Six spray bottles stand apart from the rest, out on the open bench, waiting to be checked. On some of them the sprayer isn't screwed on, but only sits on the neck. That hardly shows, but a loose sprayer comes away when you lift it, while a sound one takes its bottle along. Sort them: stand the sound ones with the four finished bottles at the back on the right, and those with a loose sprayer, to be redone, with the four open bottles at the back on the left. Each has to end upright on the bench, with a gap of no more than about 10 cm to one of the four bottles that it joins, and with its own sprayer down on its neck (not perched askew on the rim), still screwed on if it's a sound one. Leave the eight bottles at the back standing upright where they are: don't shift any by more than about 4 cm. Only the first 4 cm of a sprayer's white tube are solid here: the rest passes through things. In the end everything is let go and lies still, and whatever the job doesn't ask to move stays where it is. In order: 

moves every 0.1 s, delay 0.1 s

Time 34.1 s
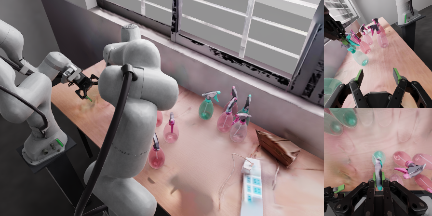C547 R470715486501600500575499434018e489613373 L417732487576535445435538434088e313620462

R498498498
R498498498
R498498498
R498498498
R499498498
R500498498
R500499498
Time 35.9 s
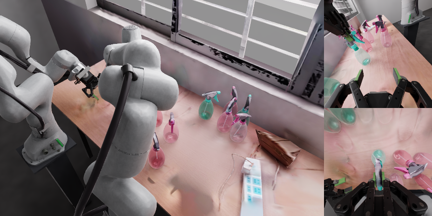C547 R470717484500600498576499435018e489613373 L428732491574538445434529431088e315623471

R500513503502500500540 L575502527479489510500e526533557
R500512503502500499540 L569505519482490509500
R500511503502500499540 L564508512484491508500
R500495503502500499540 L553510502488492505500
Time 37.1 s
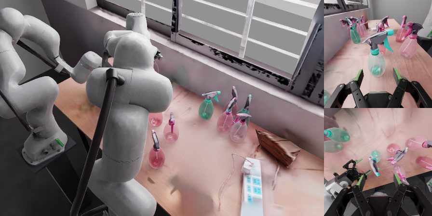C547 R477700480498600500539500408087e483606363 L461736494575536444439502421088e331635494

R536513467500555498500 L507503502496496500500
R536520467501554497500 L507503502496496500500
R537526466501554497500 L507503502496496500500
R528534473501539497500 L508502502496496500500
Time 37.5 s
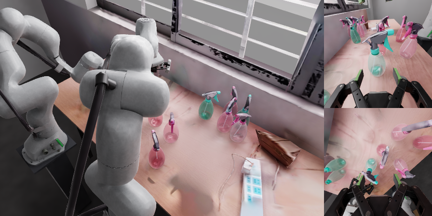C547 R487703472498600498486498401087e481603358 L461737494575536444440502420088e330636494

R519540480502525497500 L507502501497497500500
R510532488502514498500 L506502500498498499500
R505521492502508498500 L505502500
R504511496501505498500 L504502500
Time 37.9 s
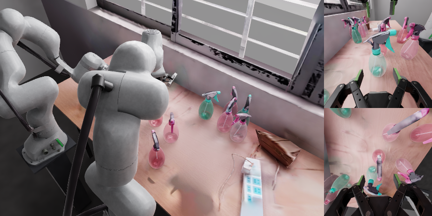C547 R492712466498600499462498408087e481603356 L462737494576535445441501419088e330637495

R504506498501504498500 L504501500
R504505499501504498500 L504501500
R504505499501504498500 L503501500
R504505499501503498500 L503501500
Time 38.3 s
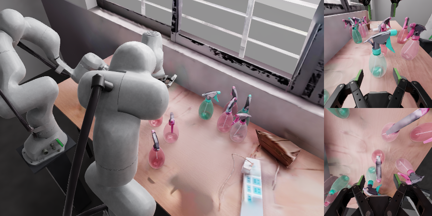C547 R492712466498600499461498408087e481603356 L462737494576534445442501419088e330638495

R504505499501503498500 L503501500
R504505499501503498500 L502501500
R504505499501503498500 L502501500
R504505499501503498500 L502501500
R504505499501503498500 L502501501
R504505499501503498500 L502501501
R504505498
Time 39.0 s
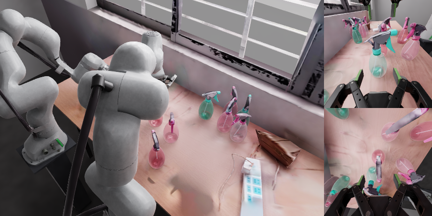C547 R492713466498600499459499409087e481603356 L463737494577534446442501419088e330638495

R504504498
R504502498
R504501499
R503501499
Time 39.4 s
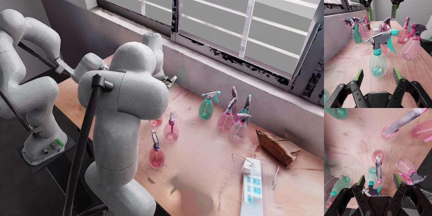C547 R492714466498600499458499409087e481603356 L463737495577534446442501419088e330638496

R503501499
R503501499
R503501499
R503501499
R503501499
R503501499
R503500499
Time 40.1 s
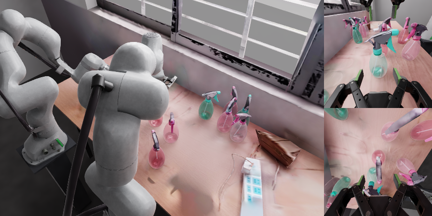C547 R492714466499600500457499410087e481603356 L463737495577534446442500418088e330638496

R502500499
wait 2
L505502496
L511504492
L520508485
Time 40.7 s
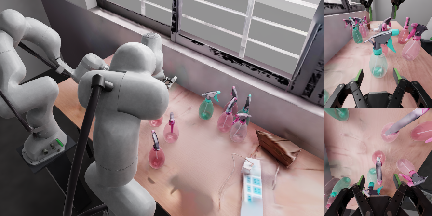C547 R493714466500600499458500409087e481603356 L464737494577534446442500418088e330639496

L528512479
R500508499 L530514476
R500518499 L530514476
R500522499 L523510482
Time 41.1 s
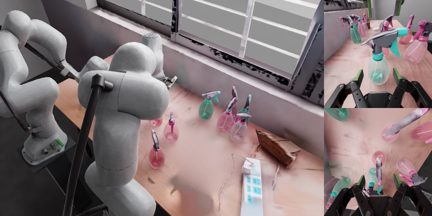C547 R493715466500600500458500409087e481603356 L471741489576536446442499418088e335642500

R500524500 L517507489
R499518503500499501460 L509503496501500498460
R498513505500499502460 L503501501501500498460
R498508506500500502460 L500500502501500498460
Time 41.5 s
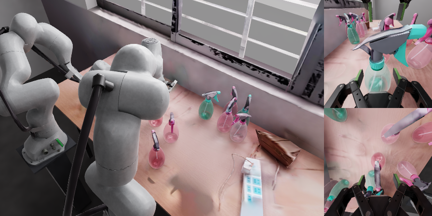C547 R493719464502600500458501409077e481603356 L477743485576535445442498418081e339647504

R498506506500500502460 L499500502502500498460
R498506506500500502460 L499500501502501498460
R498506506499500502460 L499500501502501498460
R498506505499500502468 L499500501502501498460
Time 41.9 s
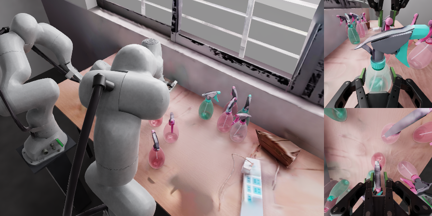C547 R494720464502600501458501409025e481603356 L477743485576535445443498418072e339647504

R498506505499500502481
R497506505499500502482
R497506505499500502482
R497506505
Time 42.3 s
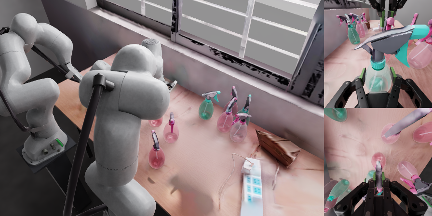C547 R494720464502600501458501409018e481603356 L477743485576535446442499418072e339647504

R497506505
R497506505
R497506505
R497499505 L499495501
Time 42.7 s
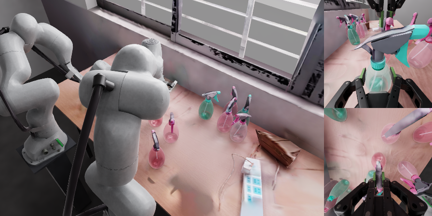C547 R494720464501600501458501409018e481603356 L477743485576535445442500419072e339647504

R497492505 L498489501
R497487503 L498480500
R497482502 L498471499
R497482502 L497473498
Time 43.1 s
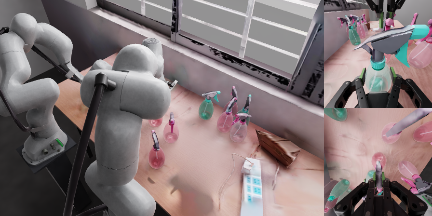C547 R494719465501600500457501409018e482603357 L478741486577534446442501418072e338647504

R496484501 L495481496
R496487500 L492489493499501504490
R495489499 L491493492499501504490
R495490499 L491494491499501504490
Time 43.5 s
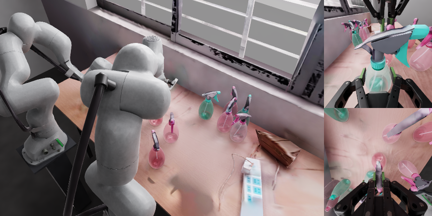C547 R494718466501600500457500410018e482603357 L479737487578532447443503418072e337646503

R495490499 L491494491499501504490
R495490499 L491494492499501504490
R496490499 L492494492499501504490
R496490499 L492493493499501504490
R496490499 L492493492499501504490
R496491498 L492494492499501504490
R496492498 L492494492499501504490
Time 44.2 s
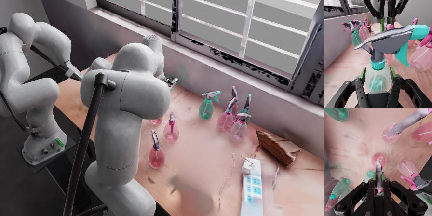C547 R494717466501600500458500409018e482603357 L479737487578532447443503418072e337646503

R496492498 L492494492499501504490
R496492498 L492494492499501504490
R496492498 L492494493499501504490
R496492498 L492494494499501504490
R496492498 L493496496500501504490
R498493498 L494498497500501504490
R500495498 L495498497500501503490
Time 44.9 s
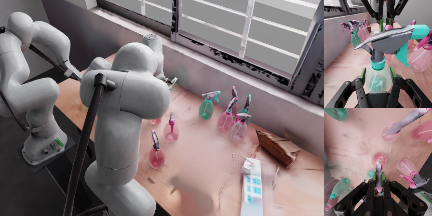C547 R493716466500600499457499410018e482603357 L478736486578532446443501418072e336645502

R501498498 L496498498
L497498498
R501502499 L497498498
R501503499 L497498498
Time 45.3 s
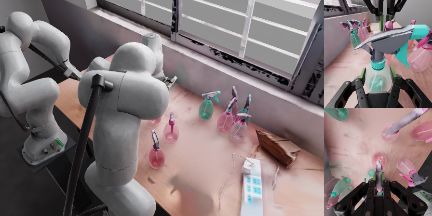C547 R493714466500600500457500410018e481603356 L477736485578533446443501418072e336644502

R501503499 L497498498
R501503499 L497498498
R501503499 L497498499
R501503499 L497499499
R500503499 L498500500
R500503499
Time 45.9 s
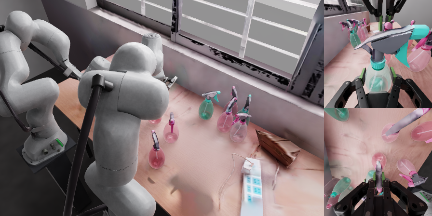C547 R493714466500600500458500409018e481603356 L477736485577534446442500419072e337643501

R499502499
R499502499
R500502499
hold
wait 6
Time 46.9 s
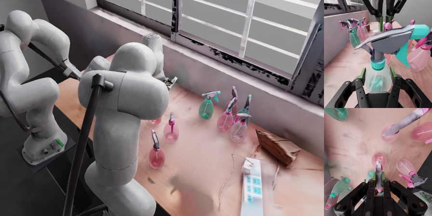C547 R493715465500600499458499409018e481603356 L477736485577534446442500419072e337642501

hold
R511492504 L503498511500499500490
R522483506 L507496521500498500490
R548481512 L513496540500490500490
R570482516 L518497555500483500490
R589487513 L521499562501477500490
R599495511 L523500563500473499490
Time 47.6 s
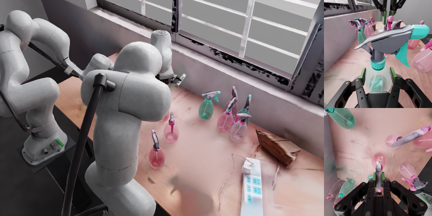C547 R506710467501600501458501409018e483603356 L479735496581536454451499413072e337643501

R598502495 L524508557500475497490
R594506481 L524516551499478495490
R584506462 L520524536498485494490
R576502449 L517530522498491494490
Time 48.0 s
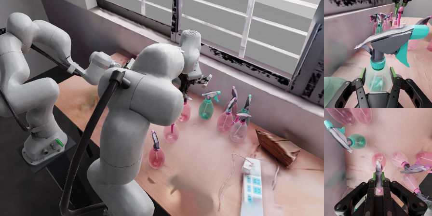C547 R536710463500600502457501410018e491605357 L482736512588539474472500404072e336647503

R569499440 L515528510498495495490
R563498433 L513525505500497496490
R558499430 L512518503501498498517
R555500430 L511514502501499498517
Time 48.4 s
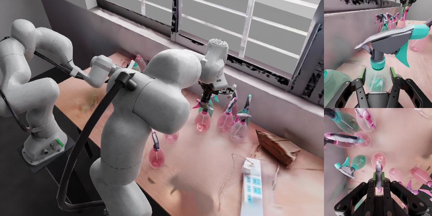C547 R559711447500600500458500409018e495605353 L483740516591535478477499403072e334657506

R545509441 L510512502501499499517
R537518452 L509512501501499499514
R521526471 L500509502
R509530486 L492506504
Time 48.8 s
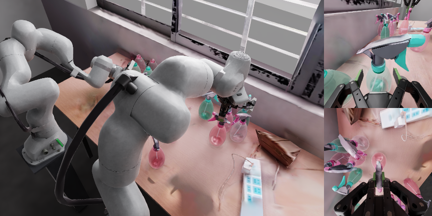C547 R575713428500600500458499409018e497604349 L484741516591535478477499403088e334658506

R501524497 L477500507
R500518502 L463494509
R501511503500499500530 L455490507
R502507503500499500530 L452488505
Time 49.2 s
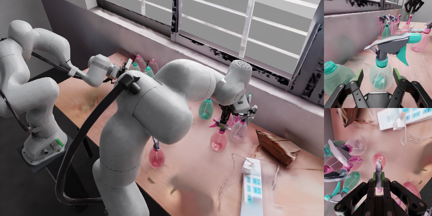C547 R576719425499600500457500410018e498604349 L479739520592533480480498402088e330657504

R502505503500499500530 L459491500503503502500
R502505503500499500519 L468495497503503503500
R502488503500500500506 L481500494502503503500e491485489
R502471503 L491503493502503503500
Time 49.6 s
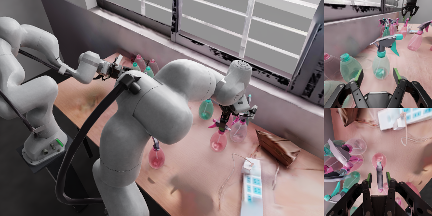C547 R576719426500600500458500409048e498604349 L467734523593532481480499402088e321650497

R485451504500493500540 L498504494501503503500
R468436505499487500540 L500504495501502502500
R438448507499477500539 L500504496
R416466508499469499525 L500505496
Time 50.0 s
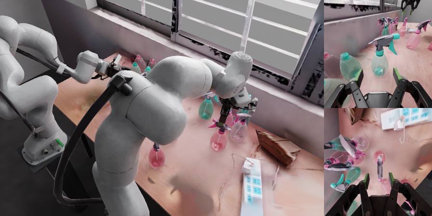C547 R572708427499600501465501406069e492602346 L465734522592533480479499402088e321648496

R402488506499462499511 L500505497
R397502501498457499500 L500505497
R398506498498454499500 L500504498
R402505498499451498500 L500504498
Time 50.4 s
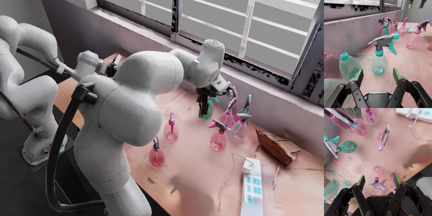C547 R544702432498600501505501400087e477598340 L465734522592533480479499402088e321648496

R405503500500450498500 L500504498
R406501502501450497500 L500505498
R407501503501452497500 L500505498
R407501504501453497500 L500505498
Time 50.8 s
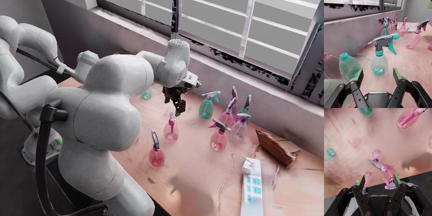C547 R513703434497600500555501417087e466598332 L466734522592533480479499402088e321648496

R408501504501458497500 L500505498
R408501505501461498500 L500505498
R415508505501471498500 L500504499
R421515506501480498500 L500504500
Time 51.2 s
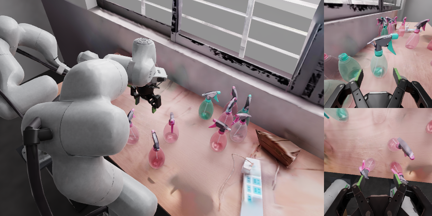C547 R482703437498600499586501449087e460598326 L466734521592533479478500402088e321648496

R448528504501489498500 L500504501
R471538502500495498500 L500504501
R490532502 L500504501
R497522503 L500503500
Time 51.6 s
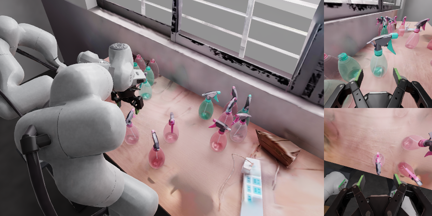C547 R465709437500600501593500463087e458598325 L465735521592534479478500403088e321648496

R499511505 L501502500
R499505506
R500502506
R500501506
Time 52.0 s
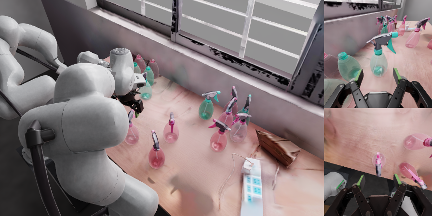C547 R465713436499600500593501463087e459598327 L465735521592534479478500402088e321648496

R500501506
R500501506
R500501506
R500501506
R500502505
R500501505
R501501504
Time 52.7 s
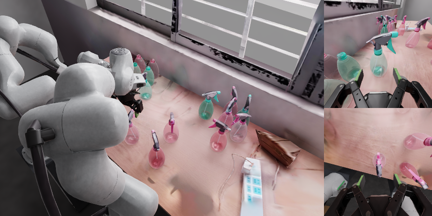C547 R464713437499600500592501461087e459598328 L465735521591535479478500403088e321648496

R502500504
R502500503
R502500503
R502500503
R502500503
R502500503
R502500503
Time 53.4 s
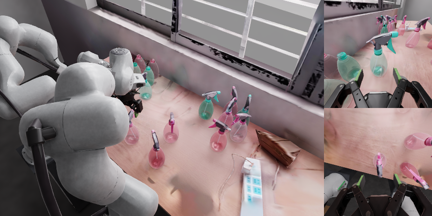C547 R464714437499600500592501461087e459598328 L465735521591535479478500402088e321648496

R502500502
hold
hold
hold
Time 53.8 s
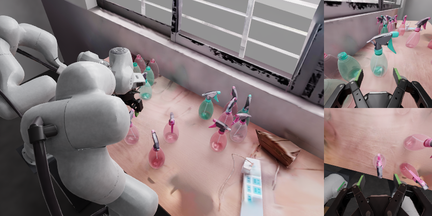C547 R465714438500600500592500461087e460598329 L465735521591535479478500402088e321648496

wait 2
R501509498
R501519497
R501523497
R501526497
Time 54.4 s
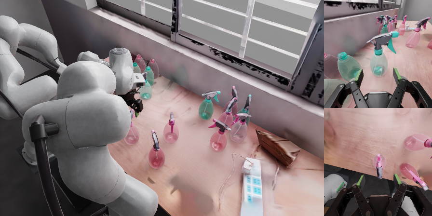C547 R465715438500600500592500461087e460598330 L465735521591535479478500402088e321648496

R502519497500500500460
R502512497501500500460
R502506497501500500460
R502503497501500500460
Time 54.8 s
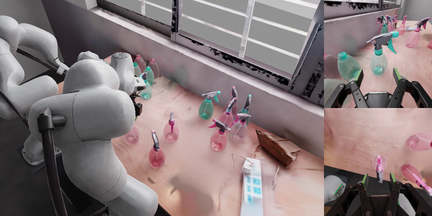C547 R464720438499600499592500461060e462598334 L465735521591535479478500402088e321648496

R502503496501500499460
R502503496501500499460
R502503496501500499467
R502503496501500499482
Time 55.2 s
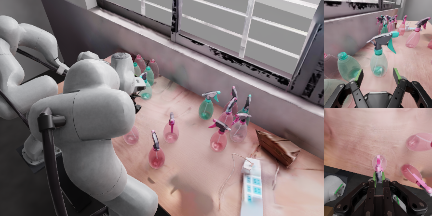C547 R464720438499600499592500461018e462598334 L465735521591535479478500402088e321648496

R502503496501500499482
R502502496501500499482
R502502496
R502502496
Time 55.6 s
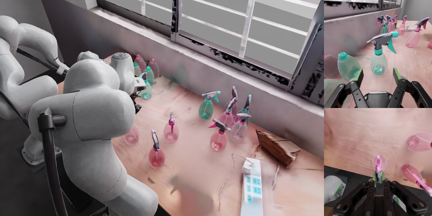C547 R465720438500600499592500461018e462598334 L465735521591535479478500402088e321648496

R502502496
R502502496
R502496496
R502489496
R502484496
R502479496
R501480495
R501482495
R500485496
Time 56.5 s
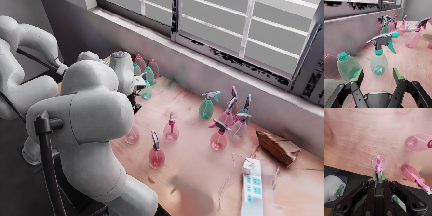C547 R465718438501600500592499461018e461598332 L466735521592534479478500402088e321648496

R499488496
R499490497
R499490497
R499490497
R499490497
R499490497
R499490497
